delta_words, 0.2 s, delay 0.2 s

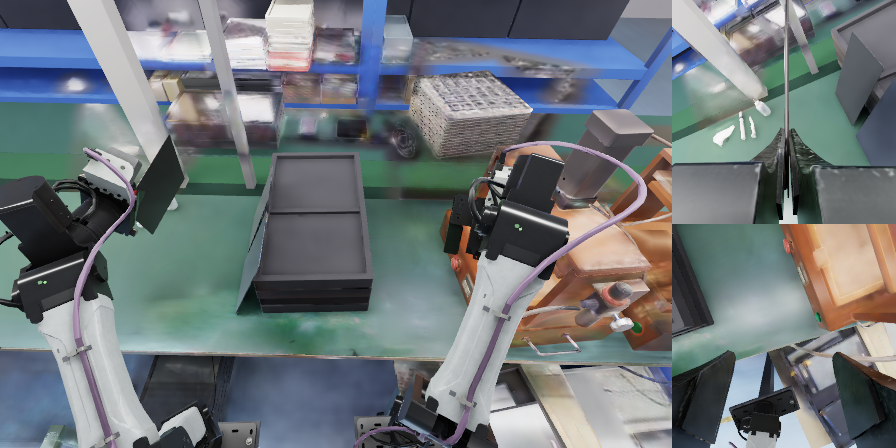R 271 490 367, 24 73 64, 95 -6 -30, 87. L -355 426 441, 14 13 98, 90 41 -18, 3. Camera 865, 1 75 66, 100 -1 0

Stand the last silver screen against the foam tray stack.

R up 1 tipaway 0 L right 32 up 29 away 20 tipaway 1 ccw 2 tipright 9 close 3
